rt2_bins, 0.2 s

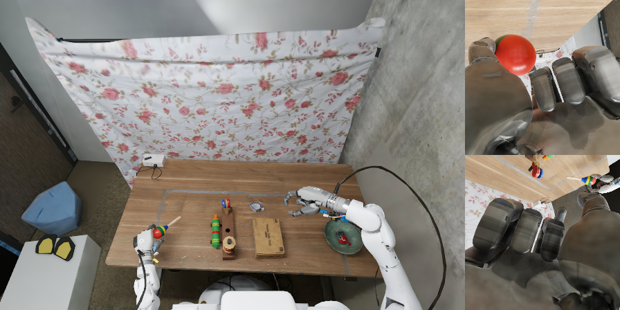R 386 -161 470, -9 58 -81, -97 -23 -6, 24, tips -56 -145 233, -53 -176 233, -29 -144 135, -8 -146 131, 11 -151 124. L 430 433 136, 49 -2 -87, 63 70 34, 54, tips -74 135 225, -75 202 225, -32 151 125, -12 153 123, 9 160 116. Camera -103 62 1332, 67 0 -75, 0 -100 0

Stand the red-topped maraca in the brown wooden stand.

0 128 128 128 128 128 128 188 128 128 128 128 128 128 128 128 128 128 128 128 128 128 128 132 108 142 146 132 106 224 128 128 128 128 128 128 128 128 128 128 128 128 128 128 128
